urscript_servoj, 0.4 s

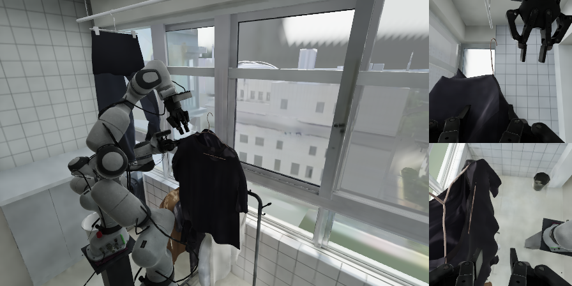R joints -55 -43 48 -75 10 57 72, 313 -66 1778, 11 -42 -90, -98 -19 -3, 40. L joints -78 -97 66 -157 -32 154 93, 385 44 1669, 9 -94 34, -100 -10 -1, 48. Camera -344 -856 2104, 69 63 -36, 67 -74 0
servoj([-0.9650, -0.7513, 0.8367, -1.3125, 0.1718, 0.9888, 1.2518]) # right
rq_move(139) # right
servoj([-1.3638, -1.7000, 1.1466, -2.7468, -0.5571, 2.6839, 1.6203]) # left
rq_move(116) # left

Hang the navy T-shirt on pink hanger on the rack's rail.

servoj([-1.1546, -0.6401, 0.9721, -1.1156, 0.2299, 0.8496, 1.4234]) # right
servoj([-1.3048, -1.7137, 1.2755, -2.8064, -0.5655, 2.5157, 1.7380]) # left
rq_move(229) # left
